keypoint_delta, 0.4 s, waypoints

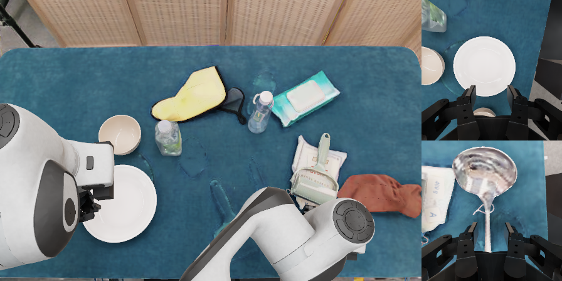R 225 835 61, 0 100 0, -17 0 -99, 38. L -237 631 130, 0 100 0, 11 0 -99, 45. Camera 874, 0 93 36, 100 0 0

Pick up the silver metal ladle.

R498511505500499504499500495 L500500500500500500500500500
